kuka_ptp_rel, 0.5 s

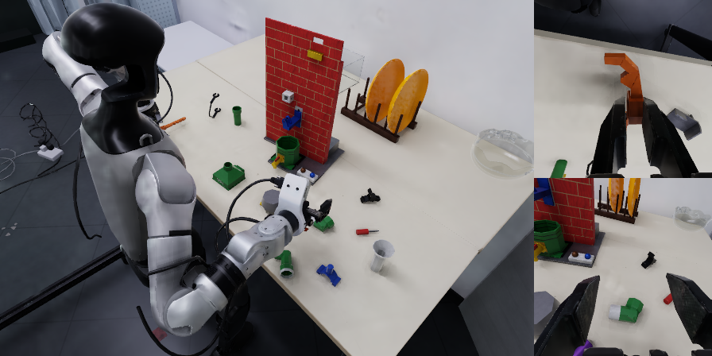R joints 24 -44 -20 -39 39 22 8, 270 -222 121, 94 23 -25, 27 -95 15, 61. L joints -43 116 -69 -14 60 -43 -8, 145 328 35, 14 3 -99, -19 98 0, 12. Camera -118 -534 683, 44 54 -72, 77 -64 0

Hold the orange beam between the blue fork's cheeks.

R: GRIP(60.5)
L: PTP_REL {A1 -0.62, A2 1.13, A3 1.19, A4 0.05, A5 -0.60, A6 -2.03, A7 0.22}
L: GRIP(0.0)
